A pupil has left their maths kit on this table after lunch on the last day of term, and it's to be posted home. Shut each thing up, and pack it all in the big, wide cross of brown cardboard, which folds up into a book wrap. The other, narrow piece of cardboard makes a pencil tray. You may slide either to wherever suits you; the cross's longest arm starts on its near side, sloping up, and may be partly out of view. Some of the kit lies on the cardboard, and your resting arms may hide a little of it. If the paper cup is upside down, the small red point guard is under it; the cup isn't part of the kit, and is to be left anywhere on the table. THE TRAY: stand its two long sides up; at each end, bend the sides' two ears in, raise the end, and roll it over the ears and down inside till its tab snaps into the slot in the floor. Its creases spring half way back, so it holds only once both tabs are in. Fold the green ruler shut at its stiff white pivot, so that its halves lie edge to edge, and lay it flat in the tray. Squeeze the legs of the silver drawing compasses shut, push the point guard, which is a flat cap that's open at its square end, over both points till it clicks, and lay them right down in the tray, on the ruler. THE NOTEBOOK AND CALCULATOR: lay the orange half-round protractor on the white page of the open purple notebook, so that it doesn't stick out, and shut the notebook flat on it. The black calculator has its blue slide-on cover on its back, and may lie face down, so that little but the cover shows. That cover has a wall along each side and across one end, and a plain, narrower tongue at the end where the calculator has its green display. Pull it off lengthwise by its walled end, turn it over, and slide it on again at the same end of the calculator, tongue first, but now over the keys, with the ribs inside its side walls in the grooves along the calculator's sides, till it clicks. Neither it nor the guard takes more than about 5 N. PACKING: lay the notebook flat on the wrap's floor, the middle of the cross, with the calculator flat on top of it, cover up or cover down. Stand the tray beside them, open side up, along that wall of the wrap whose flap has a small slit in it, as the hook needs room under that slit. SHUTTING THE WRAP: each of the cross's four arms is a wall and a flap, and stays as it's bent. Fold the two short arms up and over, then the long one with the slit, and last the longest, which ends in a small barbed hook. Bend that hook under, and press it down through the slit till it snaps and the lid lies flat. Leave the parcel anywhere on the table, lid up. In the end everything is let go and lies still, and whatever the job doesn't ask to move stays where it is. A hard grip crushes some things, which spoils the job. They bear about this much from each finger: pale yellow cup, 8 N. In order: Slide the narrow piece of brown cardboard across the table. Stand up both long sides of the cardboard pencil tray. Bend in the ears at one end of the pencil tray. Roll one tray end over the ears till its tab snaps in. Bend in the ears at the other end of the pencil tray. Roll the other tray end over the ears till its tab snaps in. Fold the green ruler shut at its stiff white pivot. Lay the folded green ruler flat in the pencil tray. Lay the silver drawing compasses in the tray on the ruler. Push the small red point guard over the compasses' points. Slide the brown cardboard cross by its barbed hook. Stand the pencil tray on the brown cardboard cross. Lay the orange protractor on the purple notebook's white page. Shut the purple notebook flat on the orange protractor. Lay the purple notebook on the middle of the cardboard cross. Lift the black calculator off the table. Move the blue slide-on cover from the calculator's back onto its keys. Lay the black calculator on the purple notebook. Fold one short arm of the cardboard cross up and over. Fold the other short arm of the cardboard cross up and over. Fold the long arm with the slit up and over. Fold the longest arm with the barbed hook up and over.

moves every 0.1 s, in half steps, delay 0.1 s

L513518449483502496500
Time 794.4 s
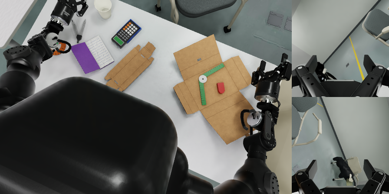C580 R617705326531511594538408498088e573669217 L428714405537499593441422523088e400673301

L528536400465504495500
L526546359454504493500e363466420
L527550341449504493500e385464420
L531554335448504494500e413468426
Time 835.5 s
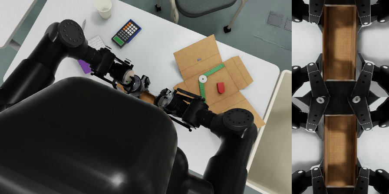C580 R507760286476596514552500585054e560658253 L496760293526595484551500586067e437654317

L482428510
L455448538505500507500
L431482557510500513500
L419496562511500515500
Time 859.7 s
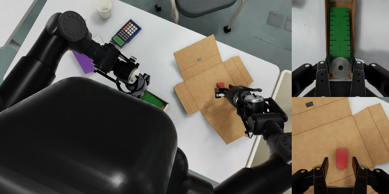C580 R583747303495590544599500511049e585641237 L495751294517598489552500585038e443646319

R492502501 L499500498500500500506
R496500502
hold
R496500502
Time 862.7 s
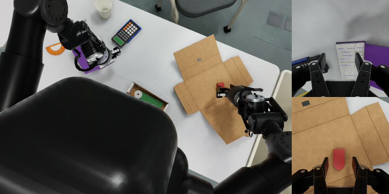C580 R584748303495590544599500511049e585642237 L452744336502597525593489534059e435623323

L416494589520532518500
L418496588521530519500
L418500584521530519500
L420512579511518511500
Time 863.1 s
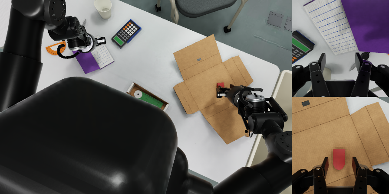C580 R584748303495590544599500511049e585642237 L435743355497592540600499509059e433623324

L420522574
L417526576
L415528572
L445518540
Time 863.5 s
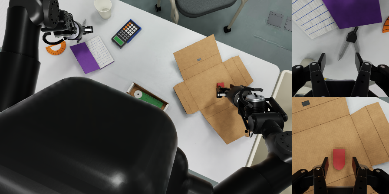C580 R584748303495590544599500511049e585642237 L421748370498591541600499507059e427629325

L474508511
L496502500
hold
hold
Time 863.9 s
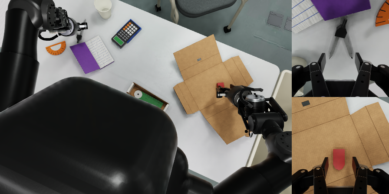C580 R584748303495590544599500511049e584643238 L418749372497591541600500508059e425634325

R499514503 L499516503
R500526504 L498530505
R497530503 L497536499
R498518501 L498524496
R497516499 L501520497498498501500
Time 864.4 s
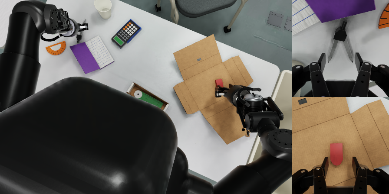C580 R584752305495590544599500511049e582646239 L417754373497591541600500507059e424638324

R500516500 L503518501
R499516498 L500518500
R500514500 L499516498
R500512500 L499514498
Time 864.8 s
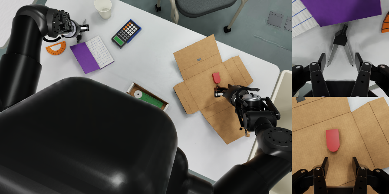C580 R584755305495590544599500511049e580648240 L417757373496591541600501508059e424642324

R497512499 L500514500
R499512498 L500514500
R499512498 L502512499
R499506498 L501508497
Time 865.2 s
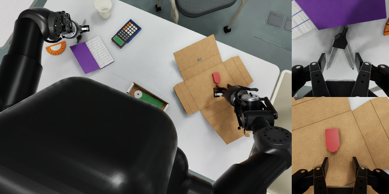C580 R584757306495590544599500511049e579650241 L417759373496591541600501508059e424644323

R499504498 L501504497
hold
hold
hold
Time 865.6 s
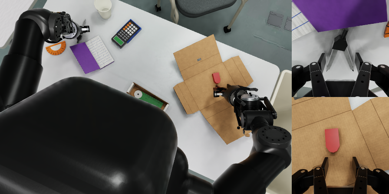C580 R584757306495590544599500511049e578651241 L417760373496591541600501508059e424645323

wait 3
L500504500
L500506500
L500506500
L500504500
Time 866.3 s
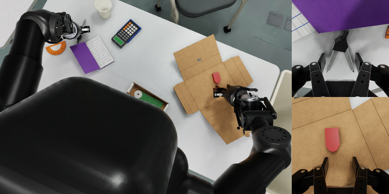C580 R584757305495590544599500511049e578651241 L418761373496591541600501508059e424646323

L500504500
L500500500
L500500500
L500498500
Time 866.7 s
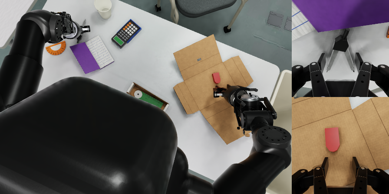C580 R584757305495590544599500511049e578651241 L418761374496591541600500508059e424646323

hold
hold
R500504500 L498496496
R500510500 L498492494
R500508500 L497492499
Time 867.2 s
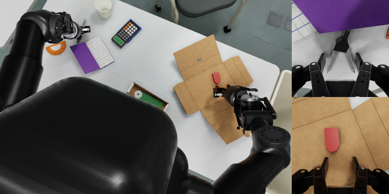C580 R584758305495590544599500511049e578651241 L418760373496591540600500508059e424645323

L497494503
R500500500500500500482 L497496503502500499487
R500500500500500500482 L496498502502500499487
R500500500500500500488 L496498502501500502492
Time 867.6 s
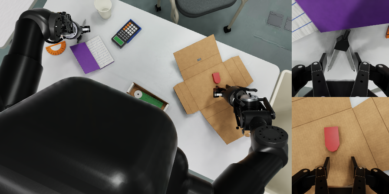C580 R584758305495590544599500511034e577652241 L418760373497591541600500509048e424644323

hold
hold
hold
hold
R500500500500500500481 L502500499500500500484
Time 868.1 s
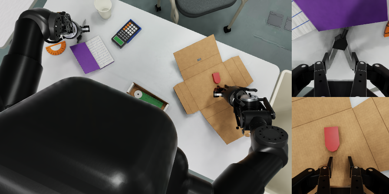C580 R584758305495590544599500511031e577652241 L417759373496591541600501509047e424644323

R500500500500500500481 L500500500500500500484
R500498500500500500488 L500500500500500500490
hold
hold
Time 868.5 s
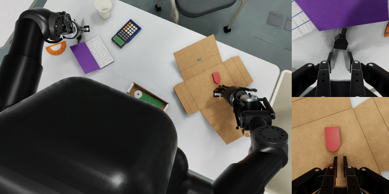C580 R583758305494590544599501512013e577652241 L418759373496591541600501509032e424644323

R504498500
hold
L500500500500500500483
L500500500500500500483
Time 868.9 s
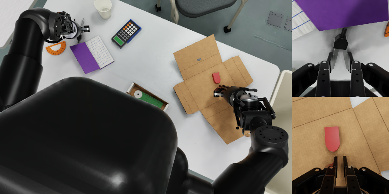C580 R584758305495590544599500511013e578652241 L418759373496591541600501509026e424644323

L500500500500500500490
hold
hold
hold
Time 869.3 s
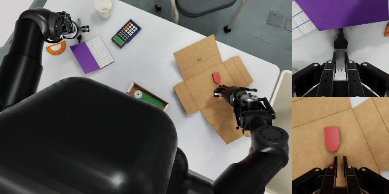C580 R584758305495590544599500511013e578652241 L418759373496591541600501509017e424644323

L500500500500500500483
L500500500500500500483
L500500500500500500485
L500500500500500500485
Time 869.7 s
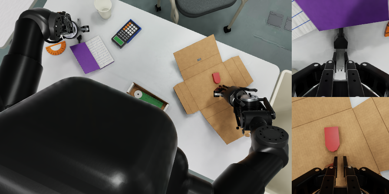C580 R584758305495590544599500511013e578652241 L418759373496591541600501509016e424644323

L500500500500500500485
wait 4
R495490509510498502518
R492478516520494502518
R492476518523494503531
R492478518521494504521
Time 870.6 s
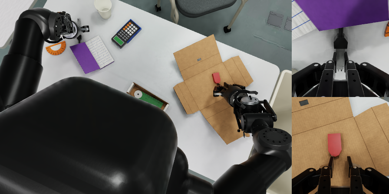C580 R582754309492584554599500515037e579651240 L418759373496591541600501509016e424644323

R487492527512496504512
R488506529
R481508532
R483508527
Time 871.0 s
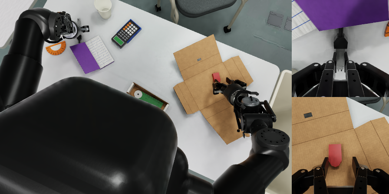C580 R581754314490581558599500516049e577653240 L418759373496591541600501509016e424644323

R485506521
R489504515
R490508508
R493512505
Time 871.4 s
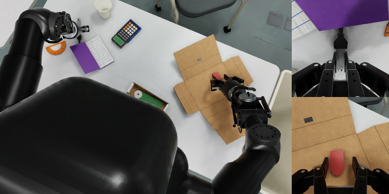C580 R580755317490581558599500517049e574655242 L418759373496591541600501509016e424644323

R492516501
R494516500
R494512500
R492506501
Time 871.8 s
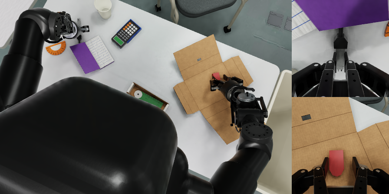C580 R580757317490581558599500517049e571658243 L418759373496591541600501509016e424644323

R493502503500500500482
R494500502500500500482
R494500500501500502488
hold
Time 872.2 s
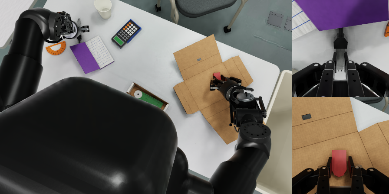C580 R579758317490581558599500517032e571659243 L418759373496591541600501509016e424644323

hold
hold
hold
R500500500500500500481
R500500500500500500481
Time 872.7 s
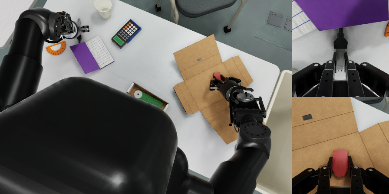C580 R579758317490581558599500516029e571658243 L418759373496591541600501509016e424644323

R500500500500500500485
R500500500500500500485
R500500500500500500485
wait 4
R495460498 L505460496
R488420496 L510420492
R457422490497478497490 L548424474493532503490
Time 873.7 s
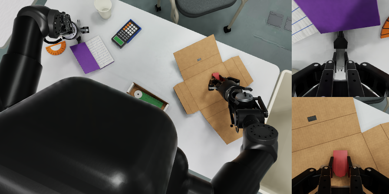C580 R577751316490581558599501517027e575653243 L418753371495592540600501508016e427638324

R419452477491456495490 L582452447484564509490
R394474468491446495490 L606472421480578508490
R387478469494444496490 L613478418481580506490
R384480466496444500490 L613482416486580502490
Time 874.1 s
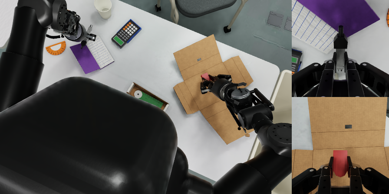C580 R557744310474585547587499550027e581642243 L436746356507596526590505457016e436625323

R380480467496444502490e492490516 L611482417487580501490e547470483
R378482468500444504490e488498518 L607482414490580498490e536472483
R377482469503446507490 L605482420492578492490
R378484466506446508490 L607484412494578490490
